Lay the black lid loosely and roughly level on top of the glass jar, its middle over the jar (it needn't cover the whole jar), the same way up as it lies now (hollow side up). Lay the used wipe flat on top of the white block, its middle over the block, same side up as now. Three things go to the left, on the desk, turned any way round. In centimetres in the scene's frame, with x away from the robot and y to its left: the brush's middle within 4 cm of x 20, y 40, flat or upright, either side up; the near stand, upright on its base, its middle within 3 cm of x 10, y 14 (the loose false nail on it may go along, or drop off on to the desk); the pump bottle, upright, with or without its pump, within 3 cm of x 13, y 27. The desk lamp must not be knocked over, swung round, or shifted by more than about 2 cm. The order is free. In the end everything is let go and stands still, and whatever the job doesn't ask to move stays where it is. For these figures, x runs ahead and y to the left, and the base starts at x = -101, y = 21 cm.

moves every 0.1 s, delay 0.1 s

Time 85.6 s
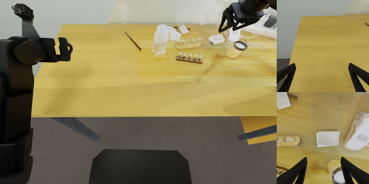C559 R591577372495596527598499520062e621522285 L428574338501557582600500499099e405593240

hold
hold
hold
hold
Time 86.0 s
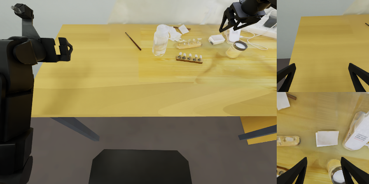C559 R592577372495596527598499520062e621522285 L428574338501557582600500499099e405593240

hold
hold
hold
hold
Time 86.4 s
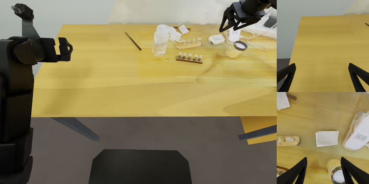C559 R592577372495596527598499520062e621522285 L428574338501557582600500499099e405593240

hold
hold
hold
hold
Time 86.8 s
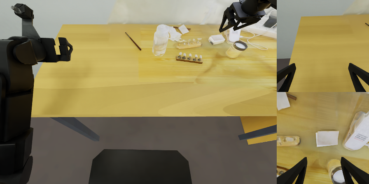C559 R592577372495596527598499520062e621522285 L428574338501557582600500499099e405593240

hold
hold
hold
hold
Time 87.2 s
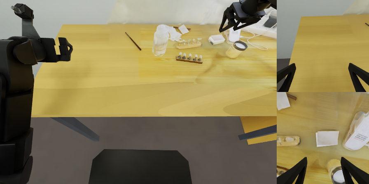C559 R592577372495596527598499520062e621522285 L428574338501557582600500499099e405593240

done
